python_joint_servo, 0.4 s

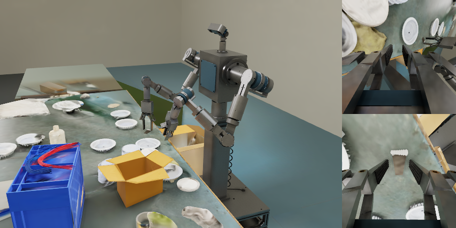R joints 121 -85 -81 -93 -1 124 121, 388 -358 23, 0 -1 -100, -75 66 -1, 54. L joints -114 -80 120 -115 -55 101 -54, 410 119 166, -2 -62 -79, -2 -79 62, 26. Camera 942 1680 908, -32 -88 -34, -94 34 0
right.servo_j([2.114, -1.490, -1.420, -1.616, -0.022, 2.164, 2.116])
right.gripper.move(0.054)
left.servo_j([-1.995, -1.399, 2.096, -2.007, -0.953, 1.757, -0.934])
left.gripper.move(0.026)

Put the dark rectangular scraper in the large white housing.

right.servo_j([2.107, -1.490, -1.418, -1.611, -0.020, 2.153, 2.116])
right.gripper.move(0.055)
left.gripper.move(0.028)
